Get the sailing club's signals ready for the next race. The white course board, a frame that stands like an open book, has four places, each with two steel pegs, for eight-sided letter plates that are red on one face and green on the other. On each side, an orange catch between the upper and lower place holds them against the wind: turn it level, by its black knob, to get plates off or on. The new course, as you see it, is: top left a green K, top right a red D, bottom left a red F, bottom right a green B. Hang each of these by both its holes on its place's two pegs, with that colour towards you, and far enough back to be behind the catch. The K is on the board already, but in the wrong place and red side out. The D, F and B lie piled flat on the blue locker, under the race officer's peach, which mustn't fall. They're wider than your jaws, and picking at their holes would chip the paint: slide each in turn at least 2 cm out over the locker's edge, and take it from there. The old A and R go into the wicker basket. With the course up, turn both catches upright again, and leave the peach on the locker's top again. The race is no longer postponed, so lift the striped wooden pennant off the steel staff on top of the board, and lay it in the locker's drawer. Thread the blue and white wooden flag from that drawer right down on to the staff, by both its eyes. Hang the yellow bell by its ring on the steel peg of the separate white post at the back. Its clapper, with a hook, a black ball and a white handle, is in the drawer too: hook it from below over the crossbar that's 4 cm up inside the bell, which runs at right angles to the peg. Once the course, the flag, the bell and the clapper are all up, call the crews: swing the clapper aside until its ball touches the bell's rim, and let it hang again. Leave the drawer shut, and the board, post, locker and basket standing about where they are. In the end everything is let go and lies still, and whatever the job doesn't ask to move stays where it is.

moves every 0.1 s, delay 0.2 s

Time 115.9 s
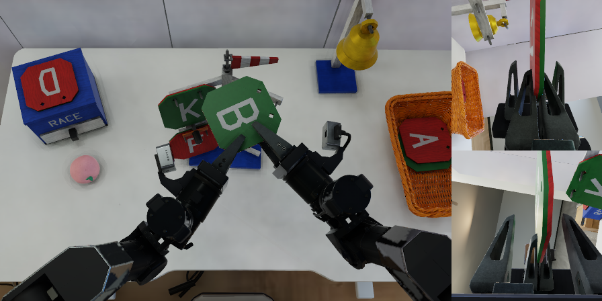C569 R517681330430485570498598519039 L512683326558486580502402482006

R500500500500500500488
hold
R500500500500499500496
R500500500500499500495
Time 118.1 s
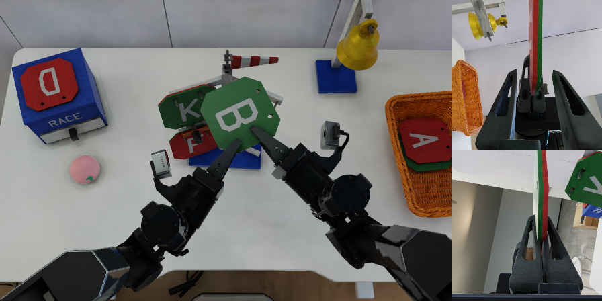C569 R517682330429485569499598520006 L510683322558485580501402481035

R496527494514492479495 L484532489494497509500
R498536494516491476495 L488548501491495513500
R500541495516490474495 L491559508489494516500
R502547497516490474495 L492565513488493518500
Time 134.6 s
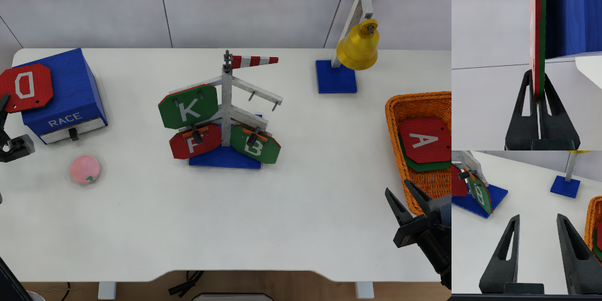C569 R580695308463526589592500538038 L387727369527510596497600491006

L523461509500493491494
L546455511502491484494
L557456511502489479494
L565457506504491476494
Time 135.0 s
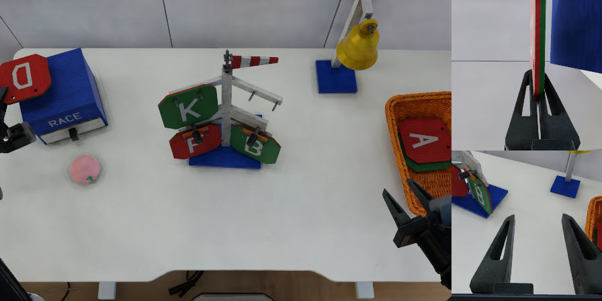C569 R580695308463526589592500538045 L389720371520512597506599487006

L565456501506491473494
L564458495508492470494
L565460491509493469494
L563464487510495467494
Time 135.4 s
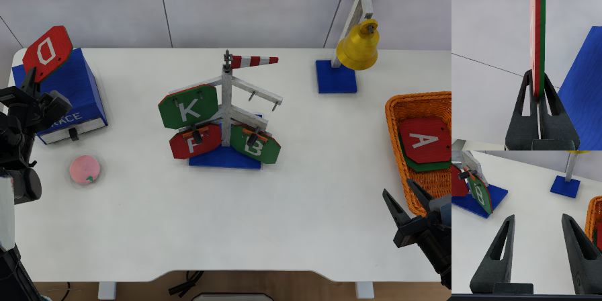C569 R580695308463526589592500538045 L412705374503504600549587495006

L561465484511497466494
L557469481511499466494
L555472479510500466494
L552475477510501465494
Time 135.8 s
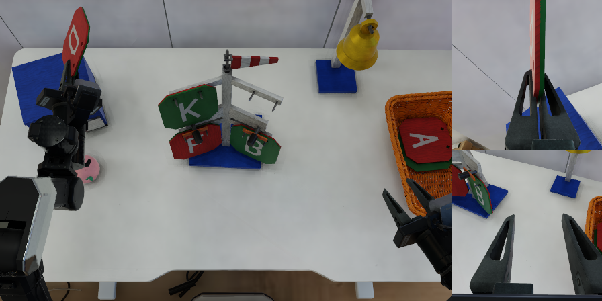C569 R580695308463526589592500538045 L433694370491493599583554511006

L551476476510501465494
L550479475510502465494
L551481474510504465494
L550483473510504464494
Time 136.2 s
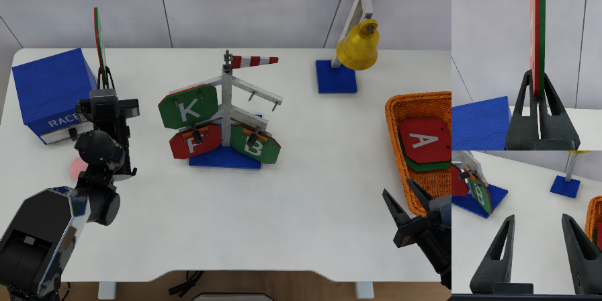C569 R580695308463526589592500538045 L451687362483487598598506518006

L550484472509504463494
R493498505498500507500 L552487472508506464494
R486495509496500515500 L553490471507507464494
R473492517494498524500 L555493470506507464494
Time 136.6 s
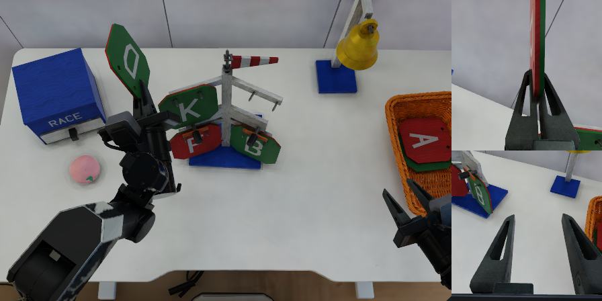C569 R579695308463526589593502537045 L469683352479485597589455513006

R465491522492498530500 L558495469505507464494
R458491524491497532500 L560496468505507465494
R455492524491496533500 L561497467504508467494
R453492523491495534500 L555498471503508473494
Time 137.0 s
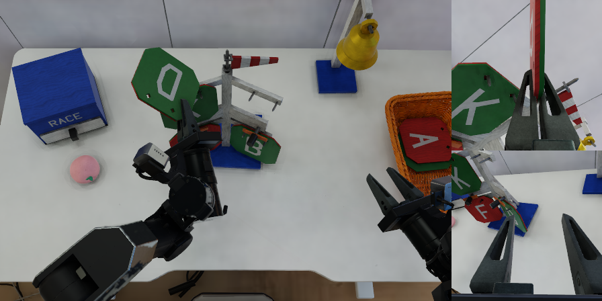C569 R570692314456520588585539534045 L489682341478488597556417502006

R454494522490496534500 L548498475502507479494
R453494520490495534500 L535498482501505484494
R453495519490495534500 L526498487501504488494
R453496517490495534500 L514496493501502494494
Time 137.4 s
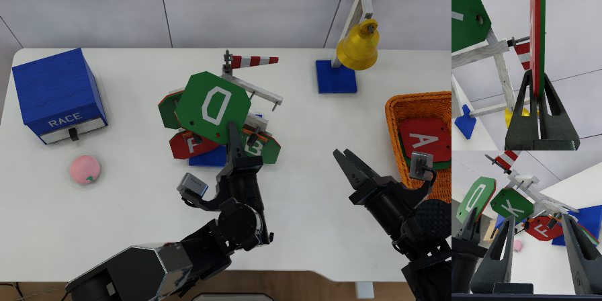C569 R555688321447509584558576528045 L507682332483491598527404496006

R453497516489494534500 L506496497501501497494
R455498514490494530500 L501496499
R459499513492495526500 L501496500
R465498515495497518500 L501496500
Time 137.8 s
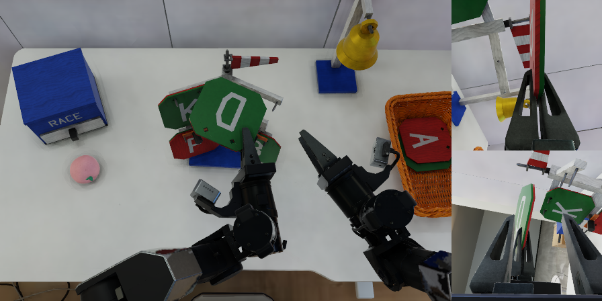C569 R536685328441493581506599514045 L513683329485492599518402495006

R470498519497498510500 L500496500
R476496522499499505500 L500497500
R479496524
R482497522
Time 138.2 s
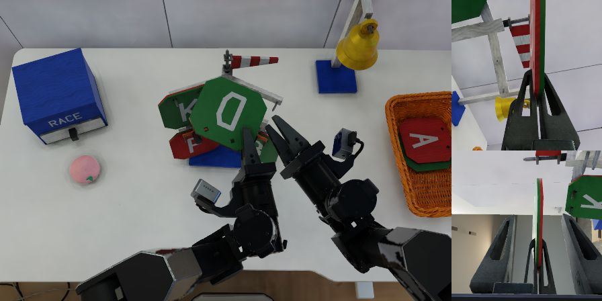C569 R524683334441485580483598507045 L513682329485492599518402495006

R484497520
R491498511
R496500504
hold
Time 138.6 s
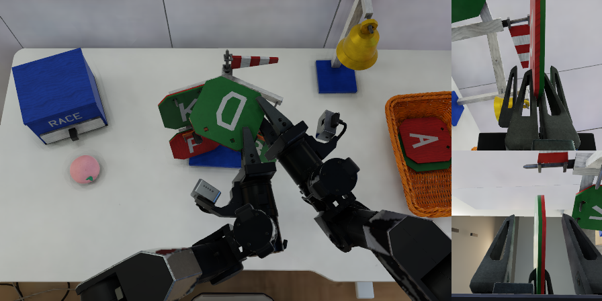C569 R518682342441484580483598507045 L514682329485492599517402494006

R498501501
R498502500
R499502500
hold
hold
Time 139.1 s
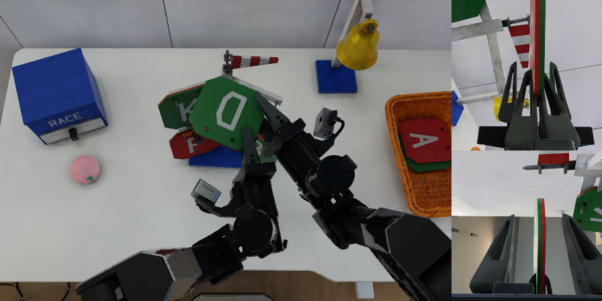C569 R518682343441484579483598507045 L514682329485492599517402494006

R499500500500499500460
R500500500500499500460
R500500500500500499468
R500500500500500499488
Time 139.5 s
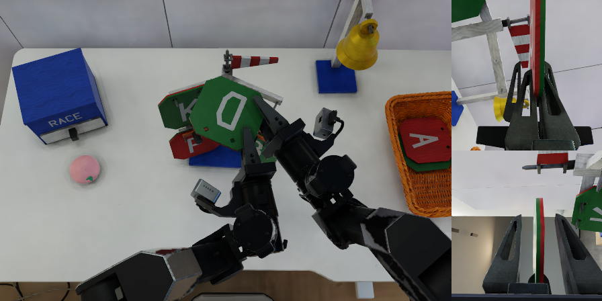C569 R518682343441484579482598506033 L514682329485492599517402494006

R500500500500500500495
R500499500500500500495
R501499500500500500495
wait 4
L500500499500500500530
L500500499500500500530
L500501500500500500523
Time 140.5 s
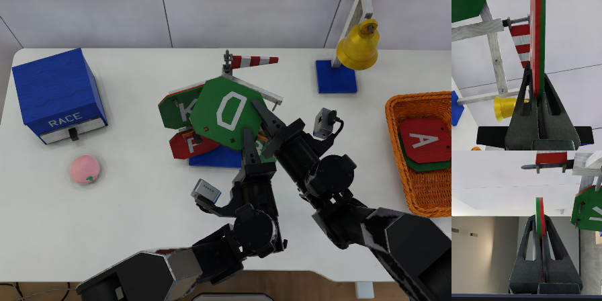C569 R517682343441485579483598506006 L514682330485492599517402494009

L500501500500500500505
hold
hold
hold
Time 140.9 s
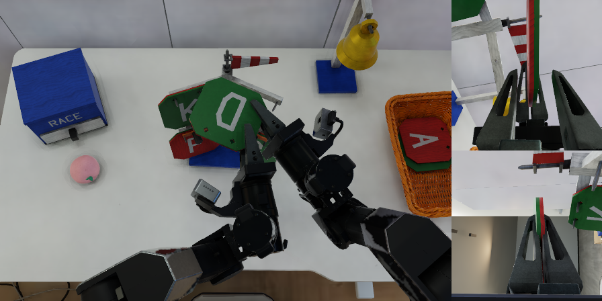C569 R517683343441486579483598505006 L514682329485492599517402494034

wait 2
L501501488
L503502476
R495502498495496502495 L505505466500501503500
R490505497490491504495 L505506464500502505500
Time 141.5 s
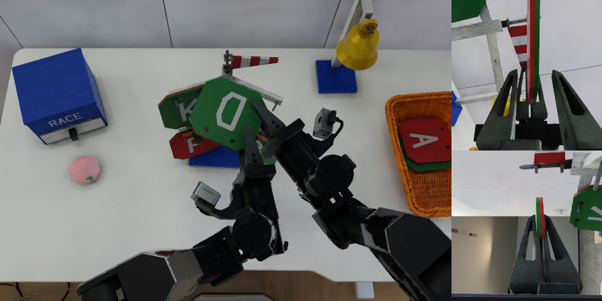C569 R517682343441485579483598505006 L514682327484491598516402494034

R487508494482487506495 L497513483498506516500
R488507492477485508495 L490518502497510528500
R496510491472487508495 L477523516496510535500
R502513491470490508495 L473526519495511535500
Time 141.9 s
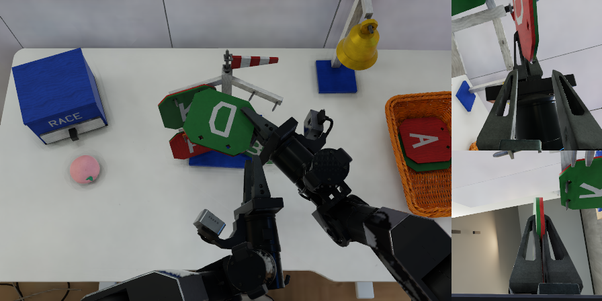C569 R512687340430497571478596482006 L516686317493491599532405493034

R509517491468494507495 L471533516494511536500
R513519491467496506495 L468535514493511535500
R518522492466499505495 L471534508493510530500
R520524493466502505495 L472530505493508525500
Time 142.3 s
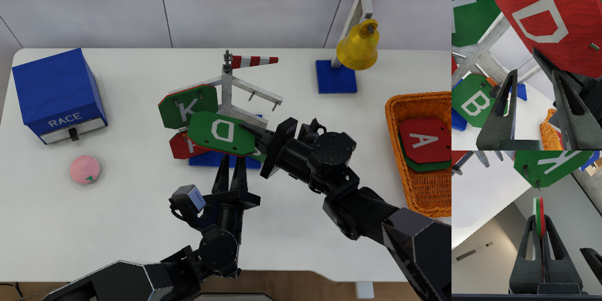C569 R512693336420516558475579444006 L509694322512497599567427490034

R519524494466505504495 L479524502494506518500
R518525495466506504495 L483518501495504513500
R513522496467507504495 L490510501497502506500
R510522498468508504495 L494504501
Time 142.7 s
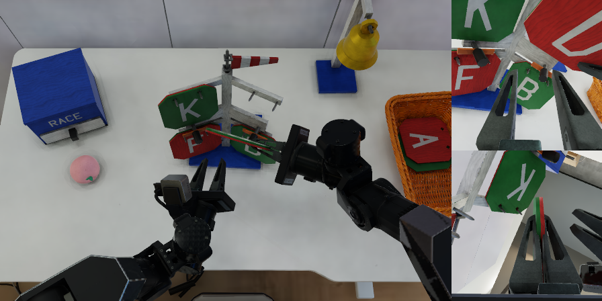C569 R519705332419540544469535412006 L500707324524514596588455485034

R509518508475507503495 L497501501
R511515518481506503495
R512509522488505503495
R512506521493504502495
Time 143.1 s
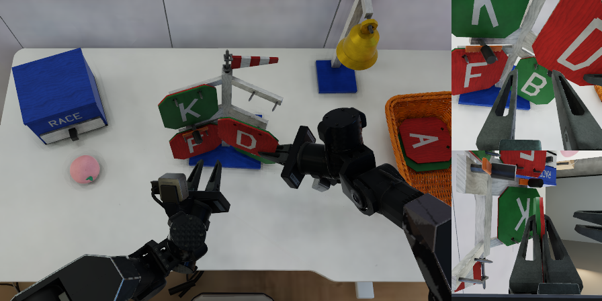C569 R523712332421551533460497408006 L498708324525517596589457485034

R507503512497503501495
R503501505
hold
hold
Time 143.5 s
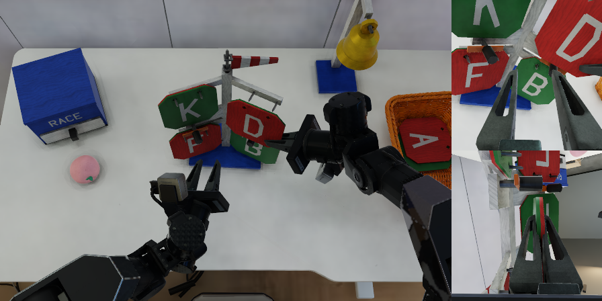C569 R526714338421552532456488411006 L498708324524517596589458485034

hold
R502502503
R503503505501501501495
R503502504
R501502501
R502502503
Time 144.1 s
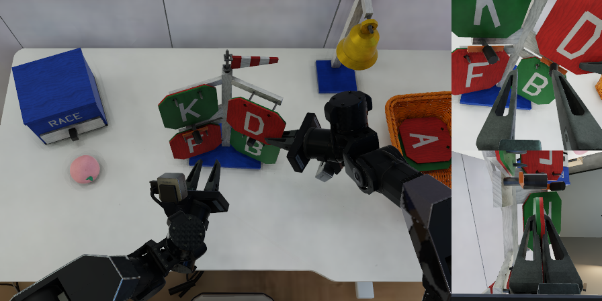C569 R526714339421552533456489411006 L498709324524517596589458485034

R503502506
R505503508
R505502508
R503501505
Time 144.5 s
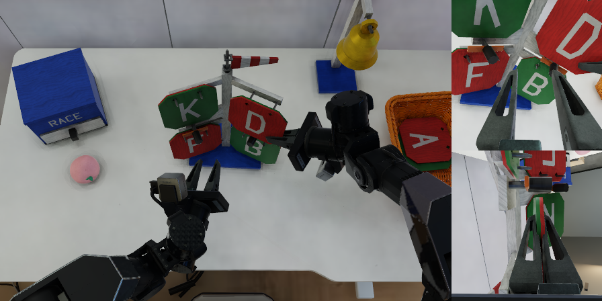C569 R527715340421551533455488412006 L498709324524517596589458485034

R501500502
hold
hold
R502501505
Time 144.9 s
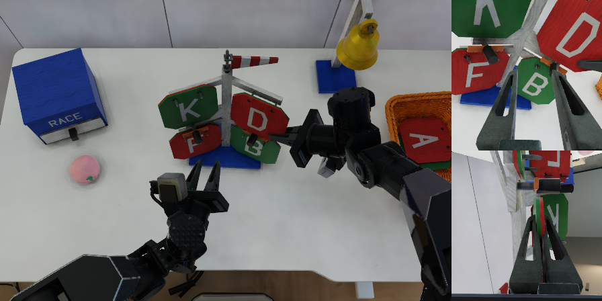C569 R528716342421551534455488412006 L498709324524517596589458485034

R504502508499499501495
R506504511
R507504512
R504502507
R502500503
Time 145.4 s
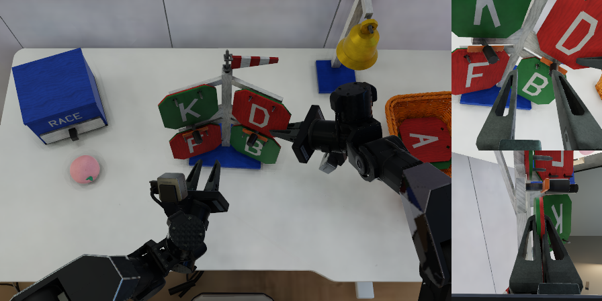C569 R529716345420551532456487411006 L498709324524517596589458485034

hold
hold
R500500500500499500531 L491506501499498502540
R500500500500499500531 L481511502497497504540
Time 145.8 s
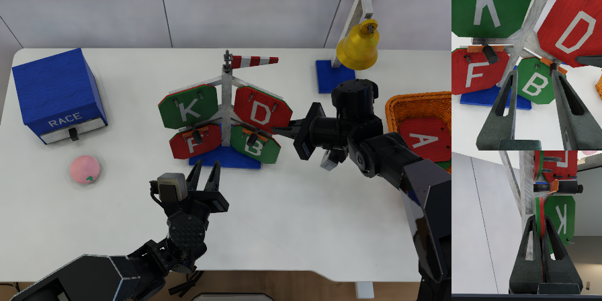C569 R530717346420551532456487411006 L498709324524517596589458485034

R501501501500500500524 L464520505494494507540
R501502500500500500506 L453525506493492508530
R510495496 L445530506491491510518
R519488491 L443532504490491510507
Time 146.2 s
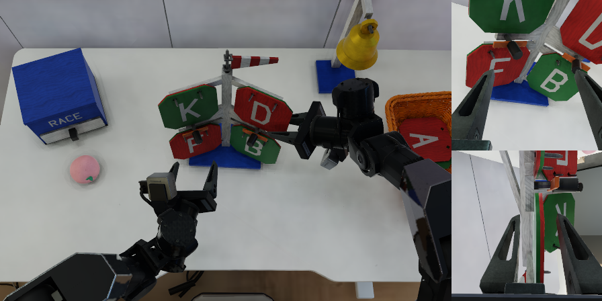C569 R530716346420551532456487411036 L488714325518524595592463492083

R530480486 L441531503490490510500
R535473484501501499500 L440531502490490510500
R520480478504501486500 L440532500490490510500
R502489473506501474500 L440532499489489510500
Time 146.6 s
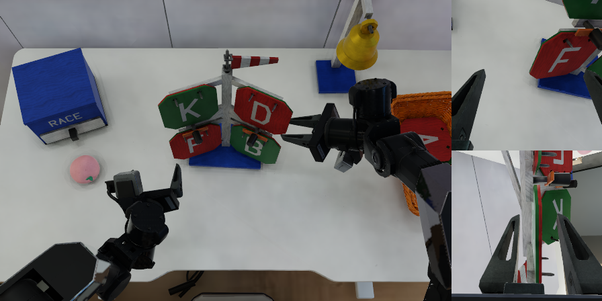C569 R538713343420551531457487411036 L467726326503538593596475507095

R483499473507497468500 L442532497489490509500
R478508477507496465500 L443531496489490508500
R478516484508496464500 L450527495490491507500
R479519487508495464500 L458523495492492506500
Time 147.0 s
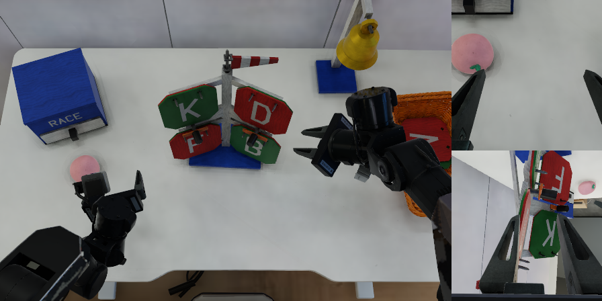C569 R541711335445574538454512412036 L445737325487549586597489522095

R480518491510495465500 L471516496495495504500
R480516494511495465500 L478513496495496503500
R477512496513495466500 L489507498497498502500
R475509499516496467500 L496503500
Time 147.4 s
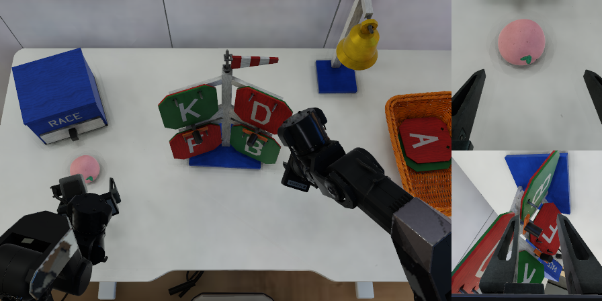C569 R536718331486586550471545415036 L430745323476556579595498531095

R472506499519497468500
R470505499520498469500
R467505500523499472500
R465505500526500474500
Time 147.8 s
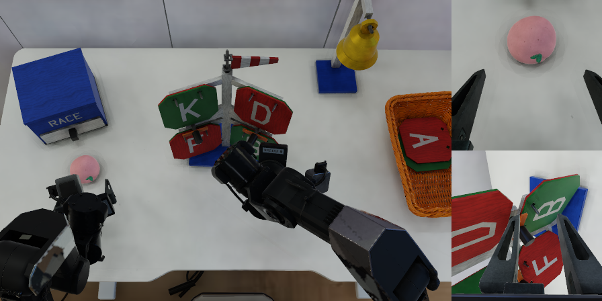C569 R529719332522568570500572431036 L428746323474557578595499532095

R469508500525501480500
R472511501523502485500
R485511508517502491500
R494511513512502495500
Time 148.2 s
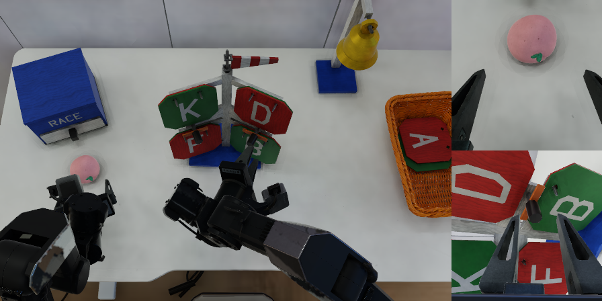C569 R519720333541528587525588460036 L428746323474557578595499532095

R505506517507501499500
R512504522
R516501521
R514500519
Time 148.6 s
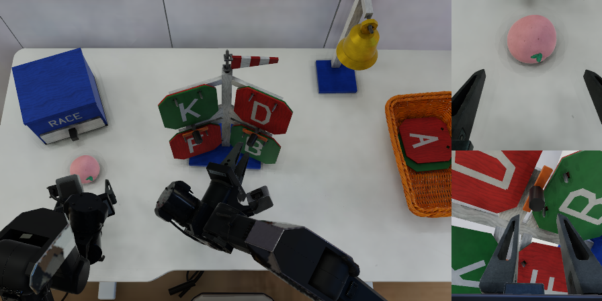C569 R516724338543512590532591473036 L428746323474557578595499532095

R508500510
R503500503
hold
R499499499
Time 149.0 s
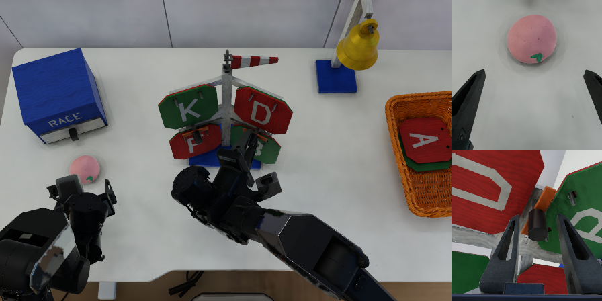C569 R520725345544512589530592473036 L428746323474557578595499532095

hold
R499498499
hold
R500499500500500500464
R500499500500500500464
R500500500500500500478
R500501500500500500486
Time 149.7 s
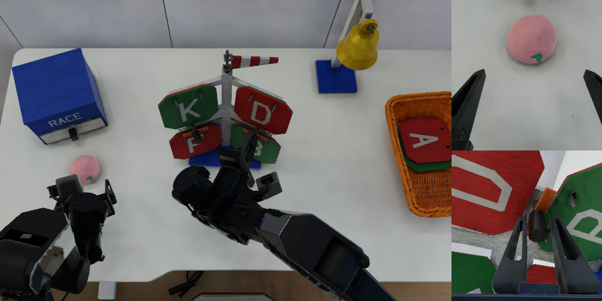C569 R520724345544512589530592473019 L428746323474557578595499532095

R500501500500500500486
R500501499500500499486
hold
hold
hold
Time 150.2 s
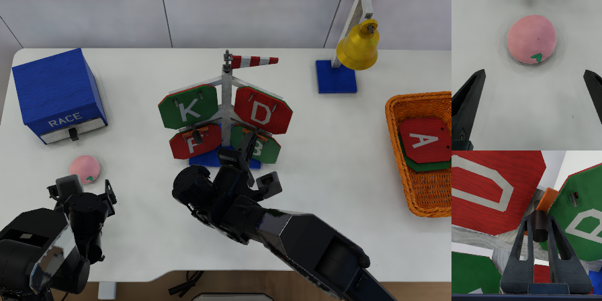C569 R520724345543512589529592473015 L428746323474557578595499532095

hold
R500500500496499494490
R500500500493499487490
R500500500488497478490
R500499500486496472490
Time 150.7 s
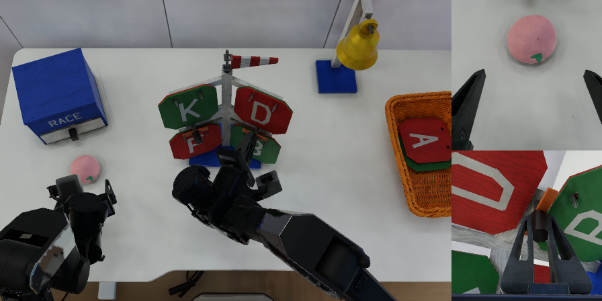C569 R520724345543512589535589471015 L428746323474557578595499532095

R500499500483495466490
R500499500481495463490
R499499500480495462490
R499499500480495461490
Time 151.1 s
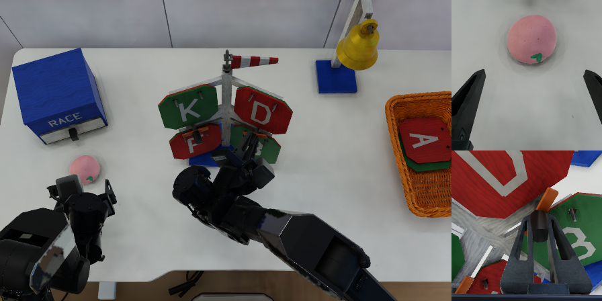C569 R520724345543512589571556458015 L428746323474557578595499532095

R499499500482495464490
R499498500484496469490
R498498501487496475490
R498498501488497479490
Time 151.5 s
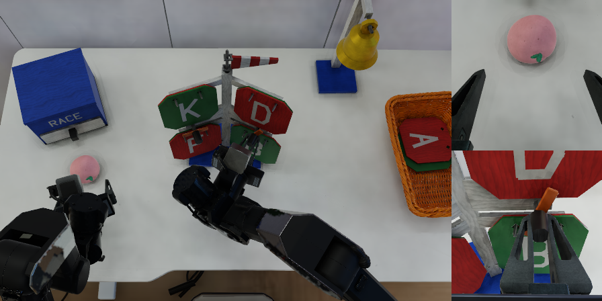C569 R521724344544512589590497456015 L428746323474557578595499532095

R498498501492498486490
R498498501494498489490
R498498501498499495490
R498498501
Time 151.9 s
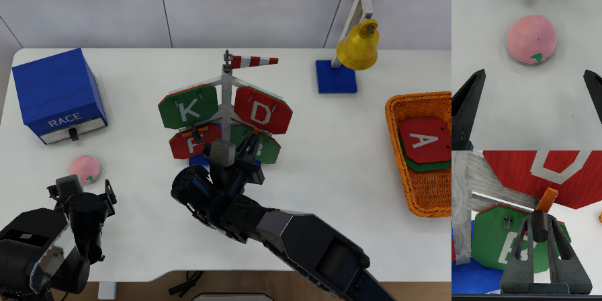C569 R521724344545512589586467461015 L428746323474557578595499532095

R498498501
R498498501
R498498501
R498498501
R498498501
R498499501
R499499501
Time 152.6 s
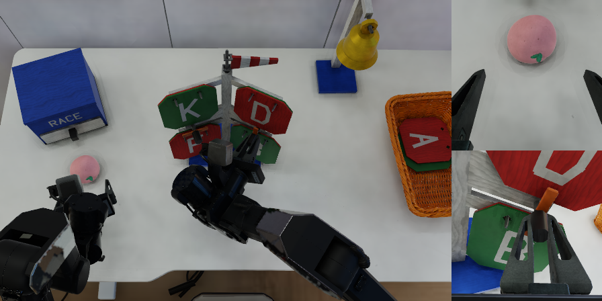C569 R521724344545512589584461463015 L428746323474557578595499532095

hold
R499499500500499500520
R499500500500499500520
R500501500499500500517
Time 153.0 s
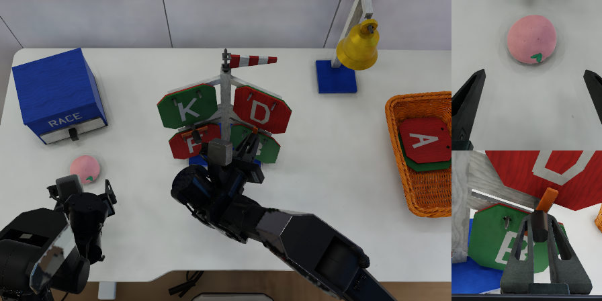C569 R520724344544512589585462463015 L428746323474557578595499532095

R502502499
hold
hold
hold
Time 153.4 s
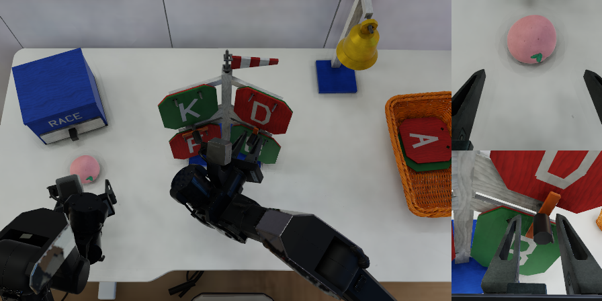C569 R520724345544512589585463463034 L428746323474557578595499532095

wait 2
R496499491
R491498482
R485495477
R484495477
R482503485499496496500
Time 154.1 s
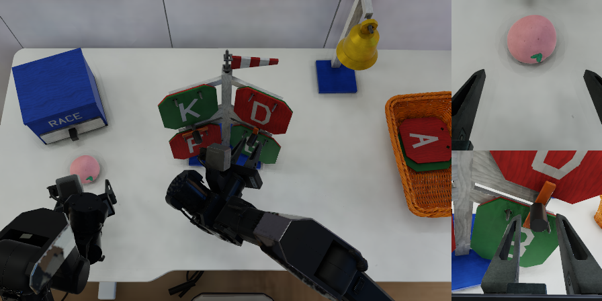C569 R519724342545513589585463463034 L428746323474557578595499532095

R478509492497493494500
R482511498497493495500
R487510501497492494500
R490507502498491494500
